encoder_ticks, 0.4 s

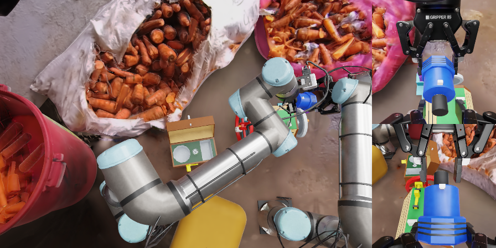R joints -103 -93 -95 -97 128 -292, 449 -364 316, -5 64 -76, 100 8 0, 66. L joints 31 -72 76 -121 -103 -155, 443 -287 352, 3 -48 -88, -100 -6 0, 48. Camera 136 112 1256, 24 -1 -97, -2 -100 1
878,995,967,948,3507,-1277,66,2404,1234,2917,675,878,283,48

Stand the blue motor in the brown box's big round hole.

878,995,967,948,3507,-1277,25,2403,1236,2918,672,879,282,48
